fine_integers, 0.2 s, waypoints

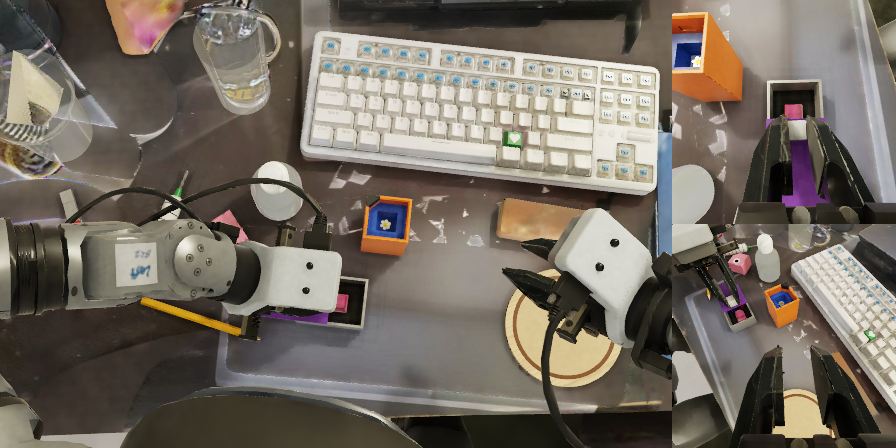R 225 -137 144, 35 69 -63, 89 -45 -1, 21. L 188 25 40, 2 -65 -76, -100 0 -2, 14. Camera 100 0 729, 23 3 -97, 14 -99 0
22534,-13704,14373,-21258,-13010,-10018,2104,18838,2537,4045,18108,-18178,6997,1378

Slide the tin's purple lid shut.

22540,-13717,14358,-21256,-13007,-10018,2048,18621,1707,3576,18341,-18101,6709,0
